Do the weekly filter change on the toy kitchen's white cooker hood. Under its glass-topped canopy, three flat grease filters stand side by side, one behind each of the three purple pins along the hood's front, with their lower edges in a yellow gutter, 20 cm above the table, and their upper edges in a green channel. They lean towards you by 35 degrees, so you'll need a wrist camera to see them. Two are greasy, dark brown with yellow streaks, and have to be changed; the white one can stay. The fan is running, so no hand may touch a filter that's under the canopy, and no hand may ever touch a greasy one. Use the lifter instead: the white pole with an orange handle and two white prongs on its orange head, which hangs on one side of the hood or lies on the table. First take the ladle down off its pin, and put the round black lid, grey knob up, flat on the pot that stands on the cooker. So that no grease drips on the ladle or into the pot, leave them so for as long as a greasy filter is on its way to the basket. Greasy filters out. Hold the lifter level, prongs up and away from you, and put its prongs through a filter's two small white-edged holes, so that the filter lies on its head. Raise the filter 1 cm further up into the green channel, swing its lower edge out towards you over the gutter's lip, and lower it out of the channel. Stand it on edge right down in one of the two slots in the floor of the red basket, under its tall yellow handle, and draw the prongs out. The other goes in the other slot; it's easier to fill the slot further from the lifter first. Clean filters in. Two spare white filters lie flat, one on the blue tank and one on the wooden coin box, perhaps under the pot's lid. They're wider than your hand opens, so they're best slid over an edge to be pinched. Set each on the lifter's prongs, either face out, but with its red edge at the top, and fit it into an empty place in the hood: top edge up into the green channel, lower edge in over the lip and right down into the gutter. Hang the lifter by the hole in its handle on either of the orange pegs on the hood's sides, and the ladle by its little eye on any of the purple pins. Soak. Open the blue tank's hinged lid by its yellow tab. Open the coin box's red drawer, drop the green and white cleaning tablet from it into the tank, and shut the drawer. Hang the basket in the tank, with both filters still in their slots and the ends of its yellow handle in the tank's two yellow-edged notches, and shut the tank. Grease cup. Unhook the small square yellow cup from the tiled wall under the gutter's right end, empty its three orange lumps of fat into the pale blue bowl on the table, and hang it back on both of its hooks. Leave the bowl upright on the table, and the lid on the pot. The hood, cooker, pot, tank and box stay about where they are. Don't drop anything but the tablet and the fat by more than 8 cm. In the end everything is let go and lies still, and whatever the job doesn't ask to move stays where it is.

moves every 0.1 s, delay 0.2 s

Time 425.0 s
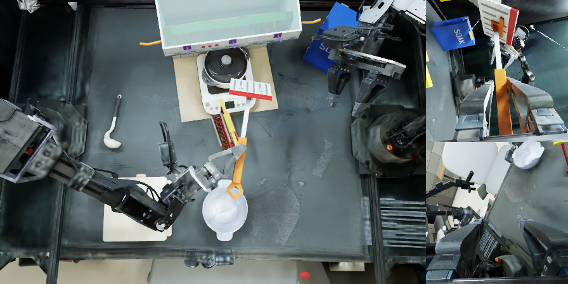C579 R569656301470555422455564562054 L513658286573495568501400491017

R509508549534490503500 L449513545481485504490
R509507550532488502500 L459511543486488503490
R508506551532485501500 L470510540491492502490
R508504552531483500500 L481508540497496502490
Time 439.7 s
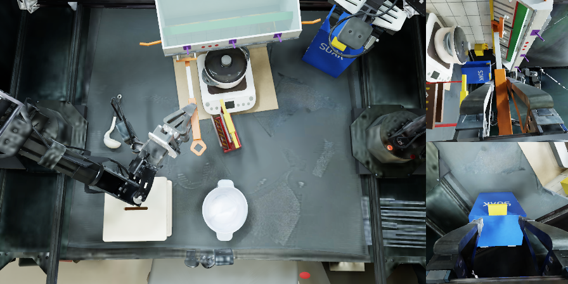C579 R579668349496600494414499551055 L489664306551505586495401509017

L470499518476483481490
L469500517476483482490
L469499517477482481490
L469501516477481481490
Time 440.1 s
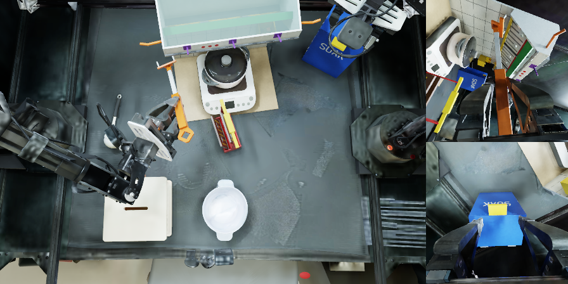C579 R579668349496600494414499551055 L479663310538521590468412534017

L470502515478479481490
L471502515478479481490
L473500514479478481490
L475498513479477480490
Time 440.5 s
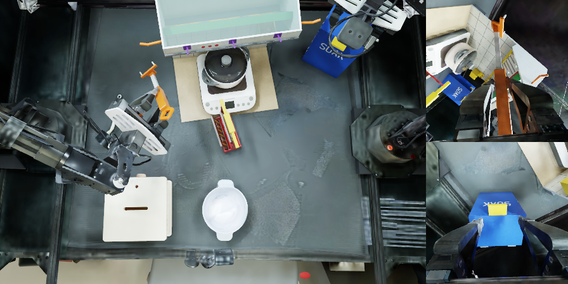C579 R579668349496600494414499551055 L469663314524538589439434545017

L476499513479476480490
L478498513479476480490
L480500515480475481490
L481500517481474481490
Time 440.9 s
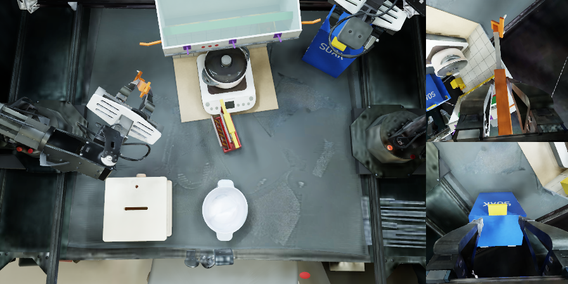C579 R579668349496600494414499551055 L460663319512555582415462538017

L485501522483472482490
L488500526484472482490
L501505526487477487490
L513509523490482490490
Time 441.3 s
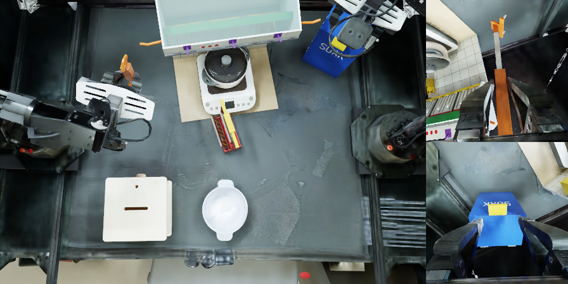C579 R579668349496600494414499551055 L453664326500570571402487513017

L521512515495490494490
L525512509498495496490
L518508503
L511503502
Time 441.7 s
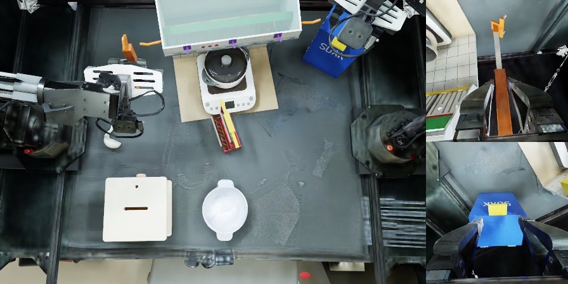C579 R579668349496600494414499551055 L458667332496575566400495500017

L503501501500499499490
L500501499
hold
hold
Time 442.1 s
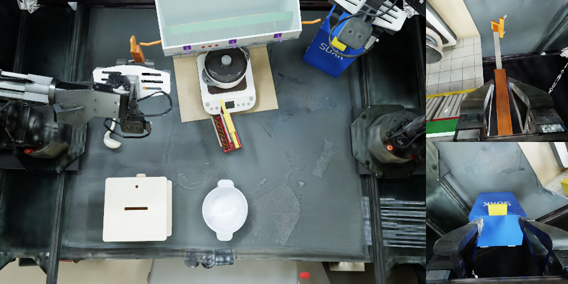C579 R579668349496600495414499551055 L459668332496575566400495501017

hold
hold
hold
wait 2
L505502502499500499490
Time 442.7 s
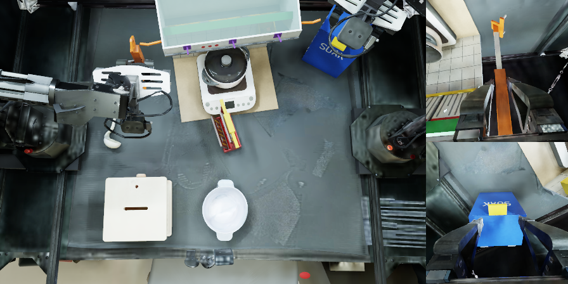C579 R579668349496600495414499551055 L459668332497575566400496500017

L510501503497500497490
L511501504497500497490
L510500506498499498490
L510500505
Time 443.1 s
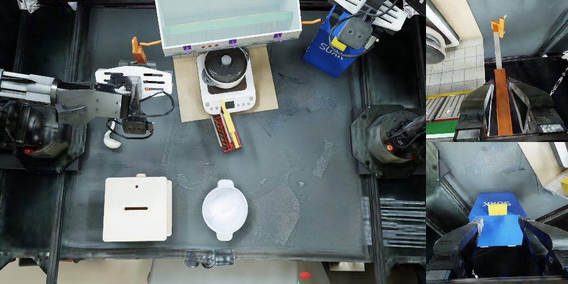C579 R579668349496600495414499551055 L461669331499577564400498500017

L510500505500499498490
L511501505
L511500505
L509499505
